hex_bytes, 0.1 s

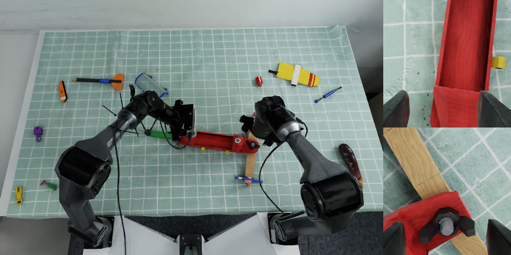R 226 827 281, 8 100 -2, 80 -8 -60, 59. L -2 836 318, 56 83 -4, -5 -2 -100, 50. Camera 928, 0 93 36, 100 0 0

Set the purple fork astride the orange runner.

8008008008008008006D17A07917198687E573EAAD
